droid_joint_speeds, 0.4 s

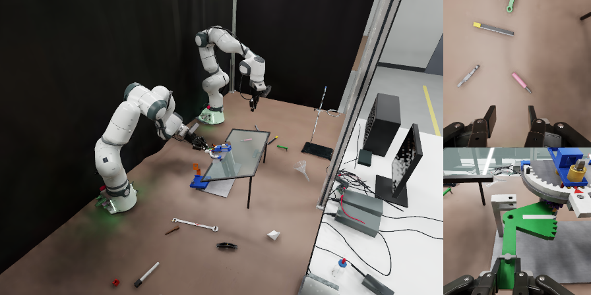R joints 53 35 38 -122 -95 103 145, 219 30 110, 87 11 -49, 12 -99 -2, 19. L joints -13 -23 -7 -143 -2 117 -20, 382 400 285, -4 2 -100, 3 -100 -2, 44. Camera 954 -1103 1122, -39 70 -60, 88 48 0

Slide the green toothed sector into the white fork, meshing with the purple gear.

[-0.02, 0.00, -0.02, 0.00, -0.03, 0.03, 0.00, 1.00, 0.00, 0.00, 0.00, 0.00, 0.00, 0.00, -0.01, 0.50]
